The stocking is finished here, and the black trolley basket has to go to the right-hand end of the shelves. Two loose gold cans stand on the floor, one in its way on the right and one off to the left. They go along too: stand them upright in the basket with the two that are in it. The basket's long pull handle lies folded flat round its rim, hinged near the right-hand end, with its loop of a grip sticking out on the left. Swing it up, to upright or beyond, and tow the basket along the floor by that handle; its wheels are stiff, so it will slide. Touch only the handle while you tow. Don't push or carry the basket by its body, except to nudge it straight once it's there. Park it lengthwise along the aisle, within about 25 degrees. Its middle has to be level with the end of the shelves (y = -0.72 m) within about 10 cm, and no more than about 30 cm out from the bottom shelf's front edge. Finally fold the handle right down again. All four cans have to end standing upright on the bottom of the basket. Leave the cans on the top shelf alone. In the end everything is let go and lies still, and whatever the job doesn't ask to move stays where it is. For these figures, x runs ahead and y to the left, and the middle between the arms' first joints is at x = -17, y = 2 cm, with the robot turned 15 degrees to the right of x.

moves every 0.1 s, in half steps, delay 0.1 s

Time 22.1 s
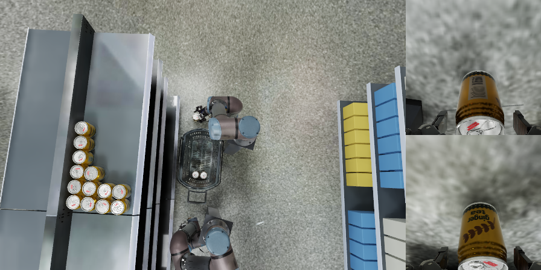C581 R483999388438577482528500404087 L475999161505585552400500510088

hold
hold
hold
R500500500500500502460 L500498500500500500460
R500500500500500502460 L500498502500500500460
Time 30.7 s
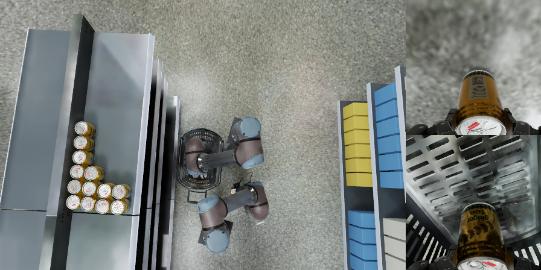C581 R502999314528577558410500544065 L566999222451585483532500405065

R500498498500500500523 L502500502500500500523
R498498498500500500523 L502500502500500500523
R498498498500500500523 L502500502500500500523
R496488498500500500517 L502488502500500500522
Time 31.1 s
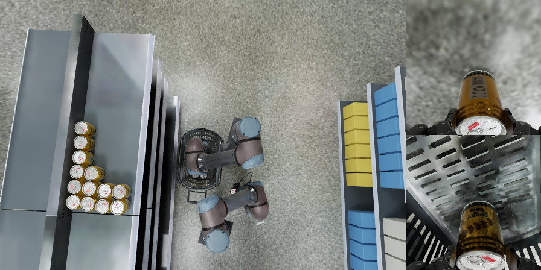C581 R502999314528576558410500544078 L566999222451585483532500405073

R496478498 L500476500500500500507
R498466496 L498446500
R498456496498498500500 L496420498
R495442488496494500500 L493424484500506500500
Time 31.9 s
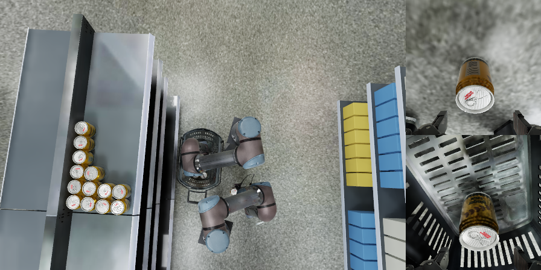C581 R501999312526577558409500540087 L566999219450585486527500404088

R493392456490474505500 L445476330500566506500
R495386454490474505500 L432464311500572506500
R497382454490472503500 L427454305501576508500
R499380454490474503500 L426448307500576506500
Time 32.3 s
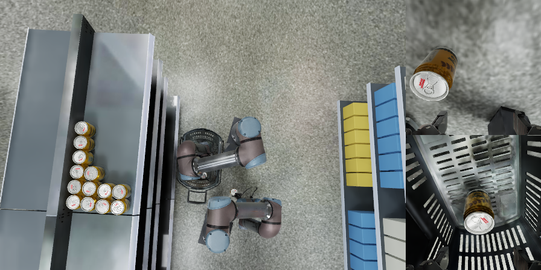C581 R500999307518580557405500531087 L562999199447585499502500400088

R499378456490474503500 L424444309502576506500
R503378456490474503500 L420440311502576504500
R505378458490474503500 L420438311502576502500
R509380457490472503500 L410436314500578500500
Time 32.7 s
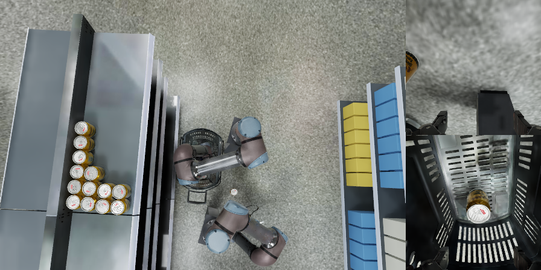C581 R500999302511582555402500521087 L554999176447583517470500404088

R513380457490472503500 L400434315498578498500
R523380454488470503500 L388434316496578494500
R533378451488468503500 L380432318493580492500
R550380446488464505500 L372432319491580491500
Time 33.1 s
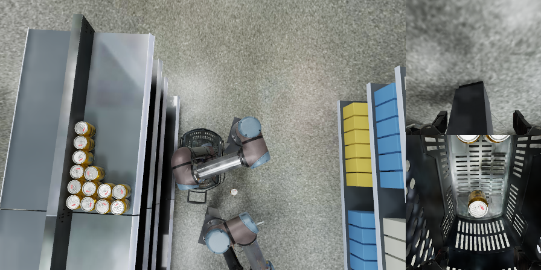C581 R502999297504585553400499509087 L543999152456584532441500419088

R568382441488462505500 L368432321489580491500
R599396432486458507500 L364432322487578493500
R625408427485454509500 L363432324485578493500
R656436416485450509500 L371436335485574493500
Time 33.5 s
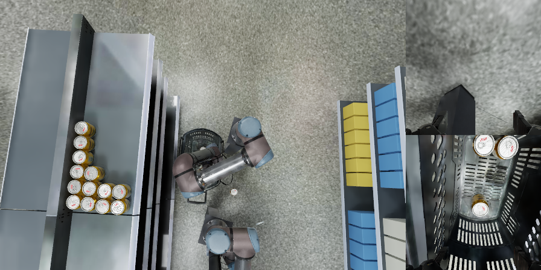C581 R510999290494587548400497494087 L529999130472587541418500443088

R678460411485448511500 L380440348488568495500
R693490399487450511500 L403452381490556497500
R705514395489450509500 L425462409492542497500
R698548387492456507500 L452476443496528498500
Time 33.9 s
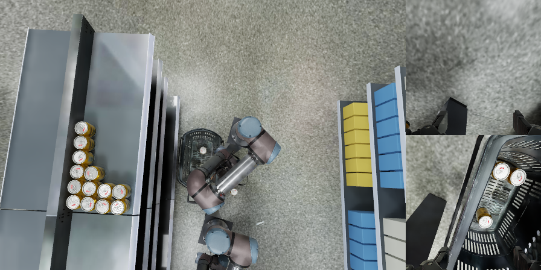C581 R529999278481589540404491473087 L515999111485590542405500468088

R690576380494460504500 L471486466498516498500
R659614372498468502500 L485492483498508500500
R635644370500472498500 L491496493
R605670370502478496500 L496498496
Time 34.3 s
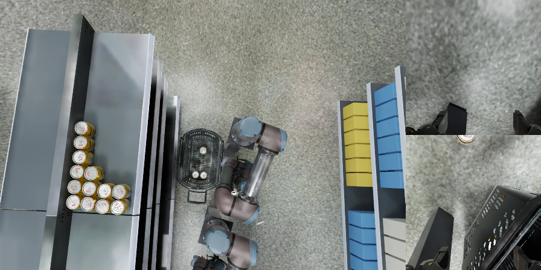C581 R551999264472590534410488458087 L510999106490590541403500476088

R583690374503482492500
R563702377503486492500
R549708378505488490500
R539710377505490490500
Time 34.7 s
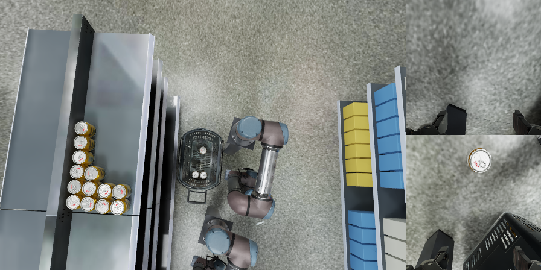C581 R562999248472590532414491450087 L510999105490591541403499477088

R533710377505490488500
R527690380505490488500
R524668384505490488500
R518632412505492490500
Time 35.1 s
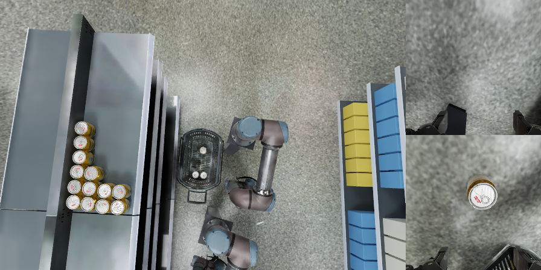C581 R566999233475591533416496447087 L510999106490591541403499477088

R512602439503494492500
R507568465502496496500
R505542484
R504524496
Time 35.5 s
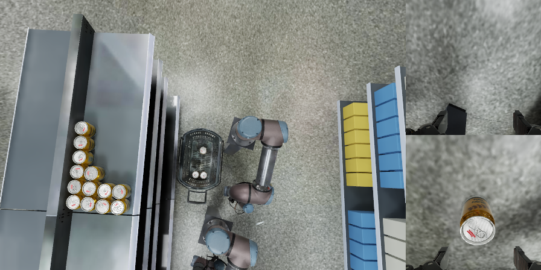C581 R567999224477591534417499444087 L510999106490591541403499477088

R502514500
R502508504
R500504504
hold
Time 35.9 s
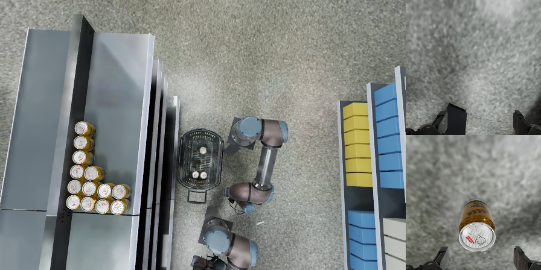C581 R567999223477591533417500444087 L510999106490591541403499477088

hold
hold
hold
hold
hold
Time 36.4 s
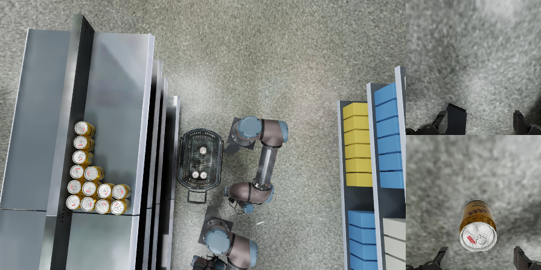C581 R568999224477591534417500444087 L510999106490591541403499477088

hold
R500498494
R500498494
R500500496
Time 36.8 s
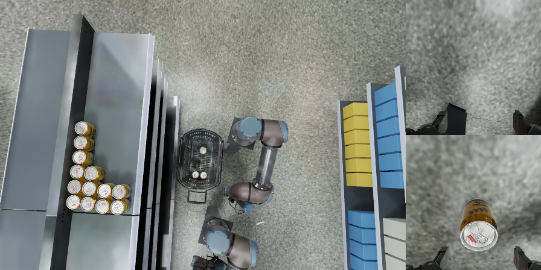C581 R568999224477591534417500444087 L510999106490591541403499477088

hold
hold
hold
hold
hold
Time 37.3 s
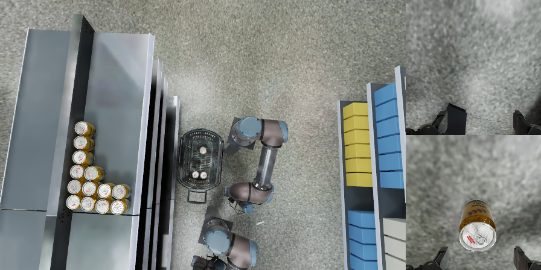C581 R568999223477591533417500444087 L510999106490591541403499477088

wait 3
R502514506
R505528508
R504556506
R504578506
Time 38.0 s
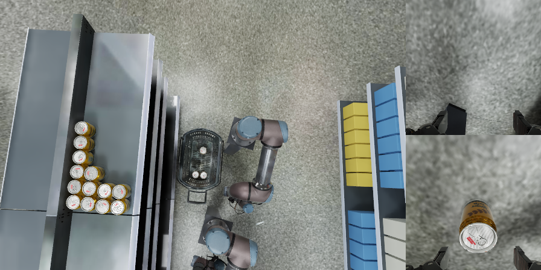C581 R568999224477591534417500444087 L510999106490591541403499477088

R502578504
R502570502
R502548502
R502528500
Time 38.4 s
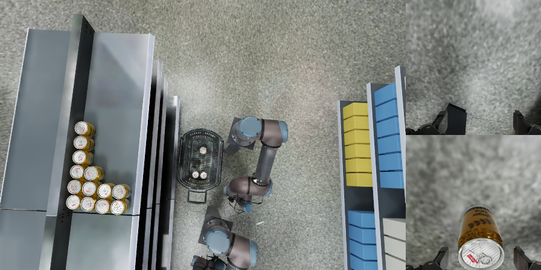C581 R568999224477591534417500444087 L510999106490591541403499477088

R502514500
R500506500
hold
hold
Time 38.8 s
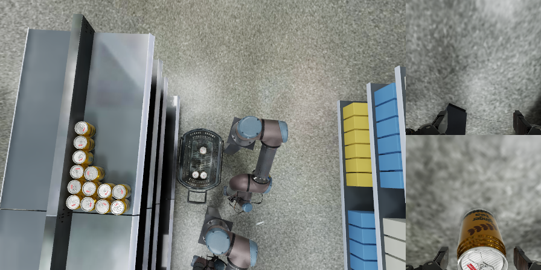C581 R568999224477591534417500444087 L510999106490591541403499477088

hold
hold
R500500500500500500460
R500500500500500500460
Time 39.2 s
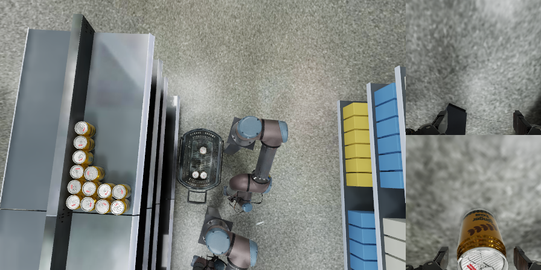C581 R568999224477591533417500444087 L510999106490591541403499477088

R500500500500500500460
R500498500
R500490500500500500460
R500500500500500500460
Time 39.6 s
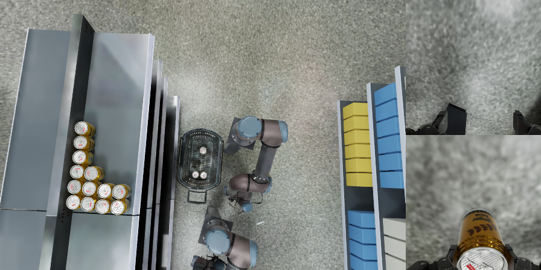C581 R568999224477591534417500444065 L510999106490591541403499477088

R500500500500500500460
R500500494500500500460
R500502496
hold
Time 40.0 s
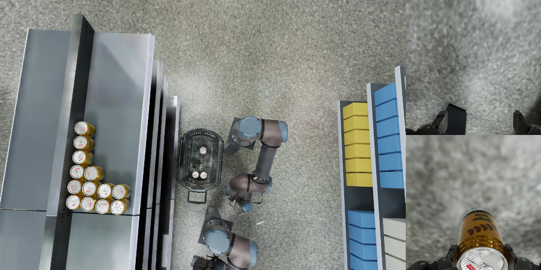C581 R568999225477591534417500444065 L510999106490591541403499477088

hold
hold
hold
hold
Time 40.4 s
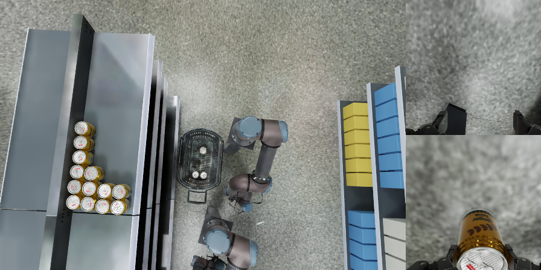C581 R568999225477591534417500444065 L510999106490591541403499477088

hold
R500490500
R500482500
R498448502498504500490
R496418500498508500490
R489370509498520500490
R479334520498532500490
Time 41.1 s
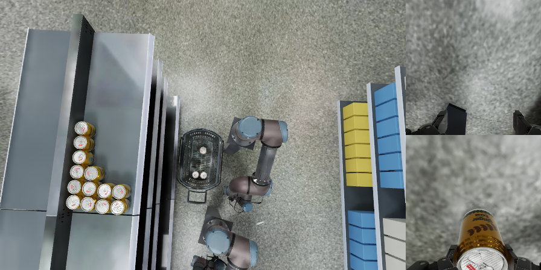C581 R568999225477591534417500445065 L510999106490591541403499477088

R472302528500540500490
R468280532500544500490
R465266537500546500490
R463260537500546500490
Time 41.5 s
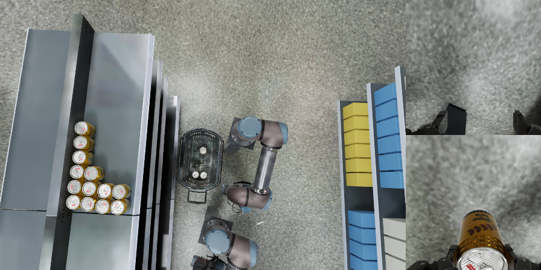C581 R565999228483591537409500458065 L510999106490591541403499477088

R461258539500546500490
R459258539500546500490
R455260541498546500490
R449262544498546500490
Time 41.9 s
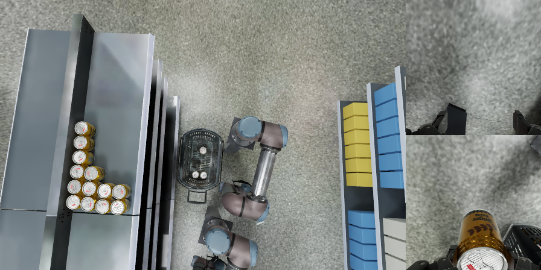C581 R560999233490591540403500475065 L510999106490591541403499477088

R437268549498548500490
R426274554500548500490
R403292567500550500490
R382310581500552500490
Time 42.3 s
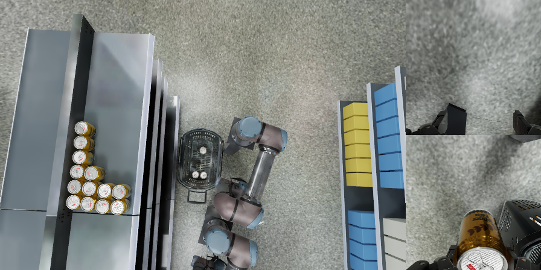C581 R553999238498591541400500495065 L510999106490591541403499477088

R359354603500554500490
R345392622500556500490
R336442640500554502490
R333480655500552502490
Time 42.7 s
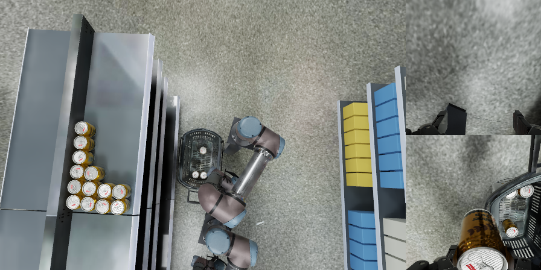C581 R537999250507591540401500517065 L510999106490591541403499477088

R334512663500550502490
R338534670500548500490
R352544663500544500490
R363550655500540500490
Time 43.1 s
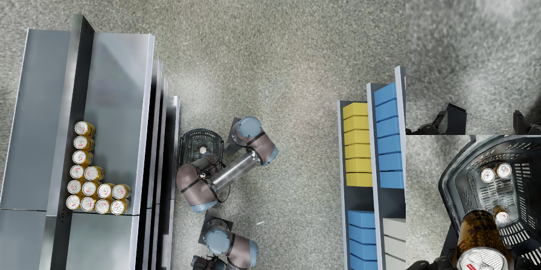C581 R517999268515591538407500537065 L510999106490591541403499477088

R391542622500530500490
R417536596500524500490
R447522564500516500490
R469514538500510500490
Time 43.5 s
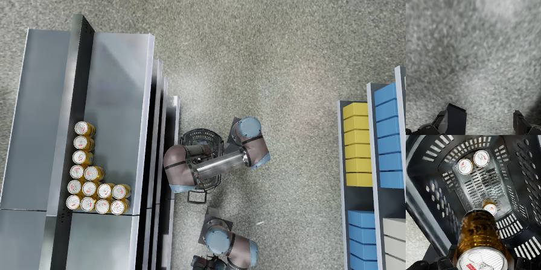C581 R502999283520591535413500550065 L510999106490591541403499477088

R484506521
R491502511
R494502504
R498500502
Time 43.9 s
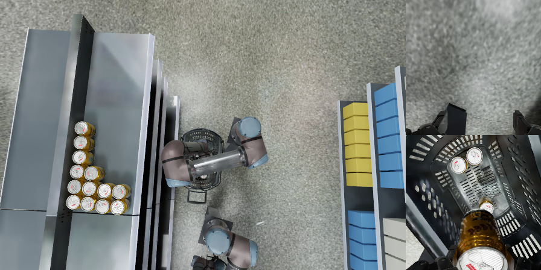C581 R500999287522591534415500553065 L510999106490591541403499477088

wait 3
R502512500
R502526500
R500566502
R500600502
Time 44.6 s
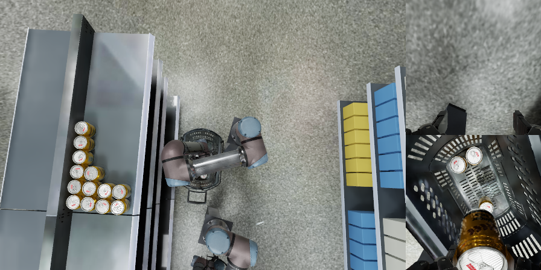C581 R500999287522591534415500553065 L510999106490591541403499477088

R500644502
R500678504
R502702504
R504718504
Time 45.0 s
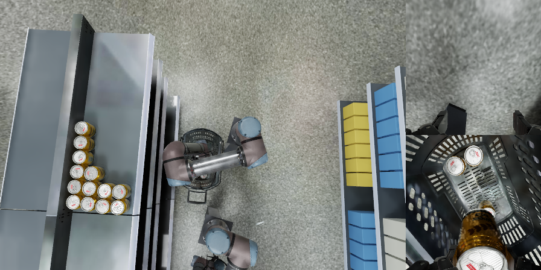C581 R499999287522591534415500553065 L510999106490591541403499477088

R504724504
R504728504
R504728504
R504728504
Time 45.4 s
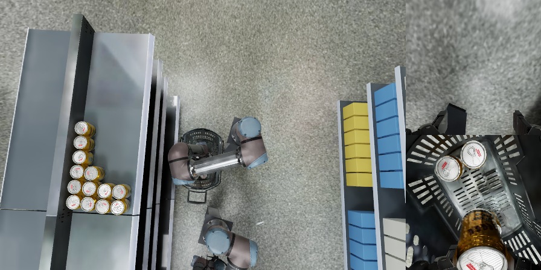C581 R500999288522591534415500553065 L510999106490591541403499477088

R504712504
R504698502
R504658502
R502626502
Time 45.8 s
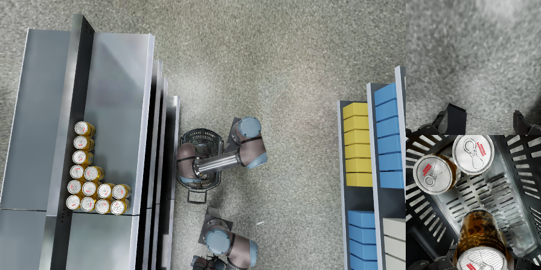C581 R500999288522591534415500553065 L510999106490591541403499477088

R502590500
R500564500
R500540500
R500524500
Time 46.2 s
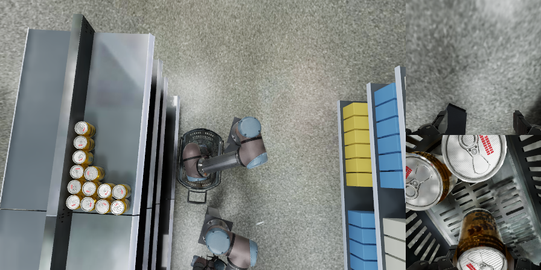C581 R500999288522591534415500553065 L510999106490591541403499477088

R500512500
R500506500
hold
hold
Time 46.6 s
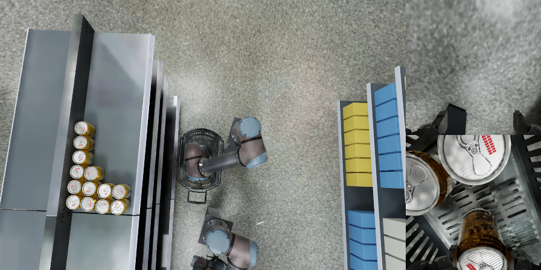C581 R500999288522591534415500553065 L510999106490591541403499477088

hold
hold
hold
R500498500500500500522
R498498498500500500522
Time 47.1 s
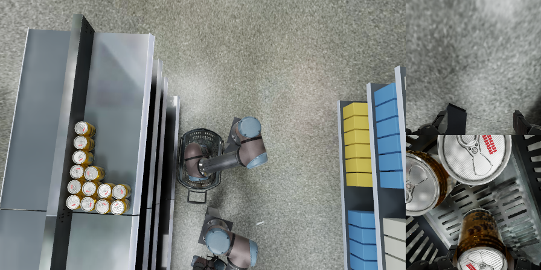C581 R500999288522591534415500553065 L510999106490591541403499477088

R496496498500500500522
R496498498500500500522
R498482498500498500517
R500470500
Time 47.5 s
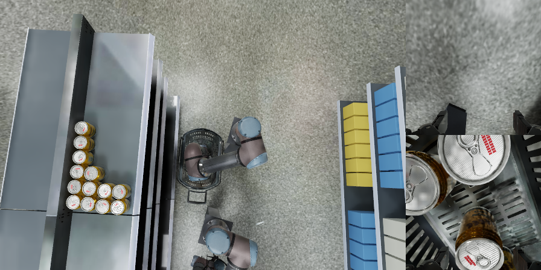C581 R500999288522591534415500553086 L510999106490591541403499477088

R497442492496490502500
R493420484494480504500
R487398465485456509500
R480380445477434512500
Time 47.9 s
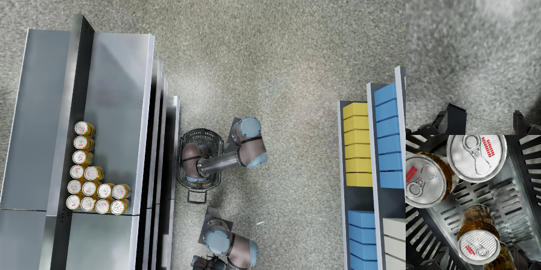C581 R500999288521592534414500551087 L510999106490591541403499477088

R478352423471414512500
R479328407465400513500
R480308393463392511500
R483296383462388507500
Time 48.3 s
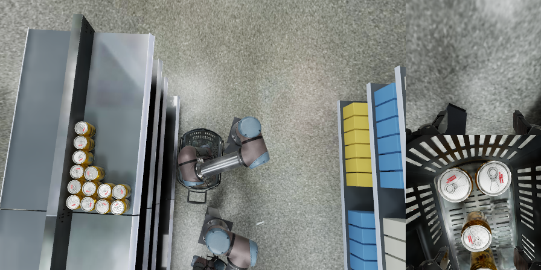C581 R497999280505596527402500520087 L510999106490591541403499477088

R486294371462384503495
R488294363464384499495
R487308349466382495483
R486322339467380490484
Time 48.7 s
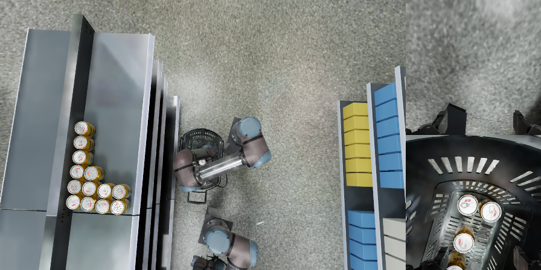C581 R495999267495599513402498479087 L510999106490591541403499477088

R483354323471380484477
R480384309474380478477
R479422295480378473483
R474450283484378469484
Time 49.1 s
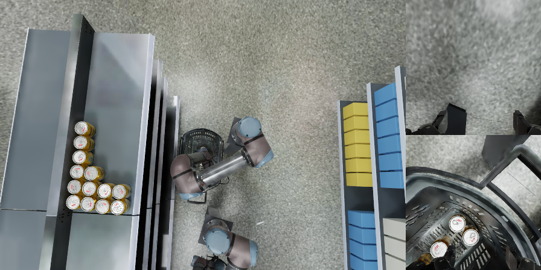C581 R493999247497600498424497435070 L510999106490591541403499477088

R472474287490386471494
R471490294494392470495
R475498331496414476500
R482500367499432482500
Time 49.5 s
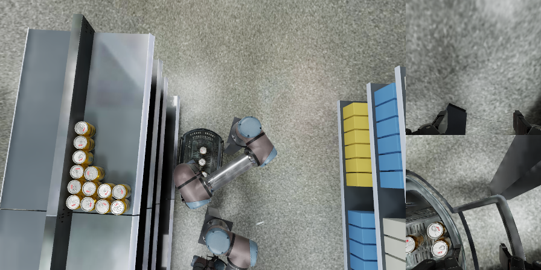C581 R489999220514599495469499405054 L510999106490591541403499477088

R488500413499456488500
R492500448500474494500
R496500472500486496500
R497500486500494498500
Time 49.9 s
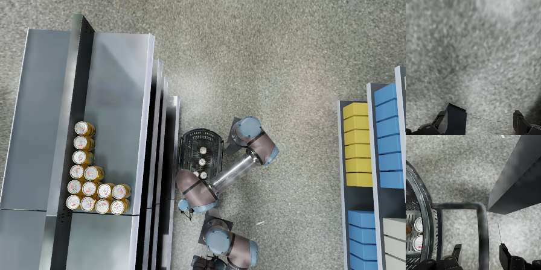C581 R487999208520598498490500401054 L510999106490591541403499477088

R499500492
R500500494
R500500496
hold
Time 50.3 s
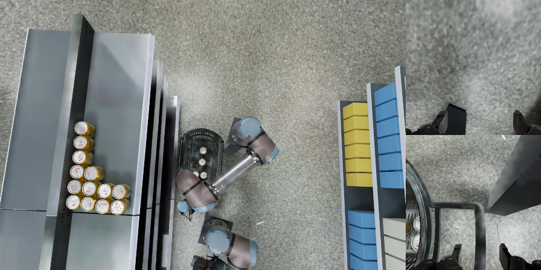C581 R487999206521598499492500400054 L510999106490591541403499477088

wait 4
R502512500
R502524498
R508556495
R516588493
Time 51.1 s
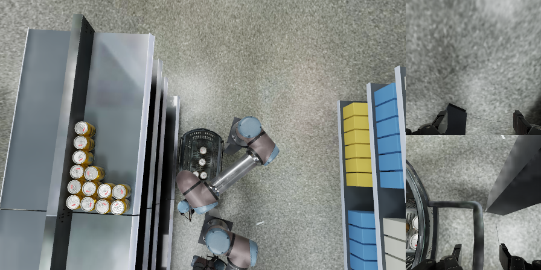C581 R487999205521598499492500400054 L510999106490591541403499477088

R520606495
R524616496
R522598498
R520578501
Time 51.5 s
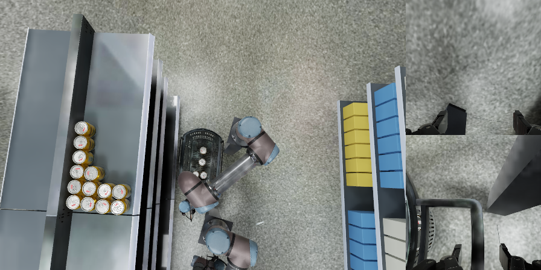C581 R488999204521598498492500400054 L510999106490591541403499477088

R514552501500498500460
R510532501500498500460
R506518502500500500460
R504510504
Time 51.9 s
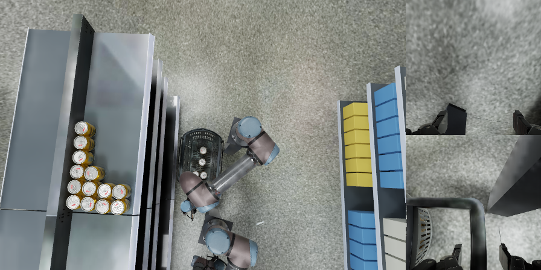C581 R490999204521598499493500400046 L510999106490591541403499477088

R504506504500500500461
R502504502500500500477
R502502502500500500479
R502502502500500500479
